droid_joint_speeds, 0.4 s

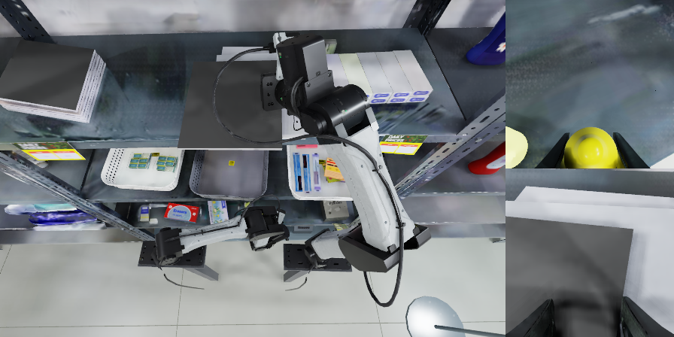R joints 33 79 113 -66 11 13, 306 -73 823, 81 28 -52, 28 -96 -8, 44. L joints -71 192 89 54 -38 -35, 229 -132 40, 74 -30 -60, -38 -93 -1, 27. Camera -125 -44 1241, 46 3 -89, 3 -100 -2

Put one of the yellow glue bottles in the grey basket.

[0.10, -0.04, -0.02, 0.00, 0.08, 0.06, 0.55, 0.00, 0.00, 0.00, 0.00, 0.00, 0.00, 1.00]
